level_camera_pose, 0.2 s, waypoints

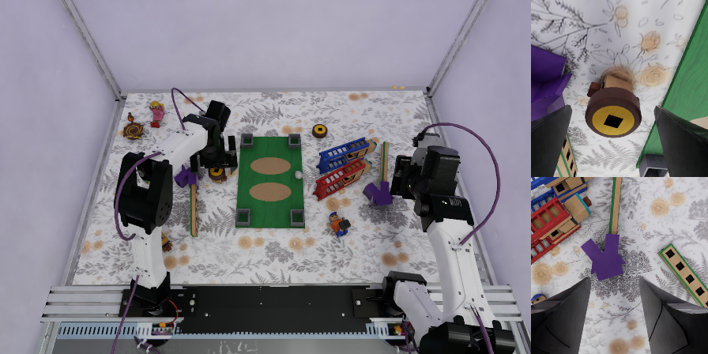R 350 769 439, 9 62 78, 99 -1 -11, 48. L -164 899 553, -4 96 26, 99 1 12, 85. Camera 944, -1 86 51, 100 1 0
R587692360509562578599499489048 L459725388496596526599501512085

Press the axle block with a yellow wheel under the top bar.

R587693360508564577599500489049 L459725388496597526599501513045
